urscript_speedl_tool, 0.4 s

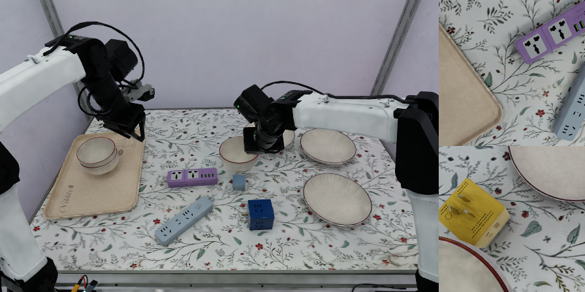R 97 526 581, -7 85 53, 100 3 7, 7. L -226 434 534, 16 97 16, 90 -8 -43, 39. Camera 654, -2 66 75, 100 2 0

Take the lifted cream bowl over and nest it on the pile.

speedl(in_tool([-0.089, -0.085, -0.059, 0.02, 0.01, -0.03]), a=5) # right
rq_move(255) # right
speedl(in_tool([0.011, 0.127, 0.009, -0.06, -0.02, 0.25]), a=5) # left
rq_move(146) # left
